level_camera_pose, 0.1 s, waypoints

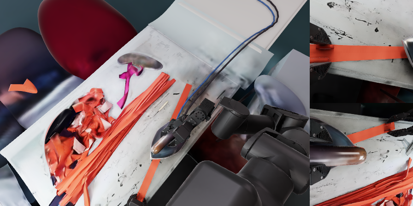R 48 792 143, -49 82 -30, -69 -16 71, 39. L -70 901 -109, 21 86 46, 91 1 -42, 36. Camera 917, 0 93 37, 100 0 0
R512698286451582470431484571039 L482725223521586546591501458036

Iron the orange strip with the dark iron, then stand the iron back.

R507692278451581467426482565000 L482725223522586545590500457023
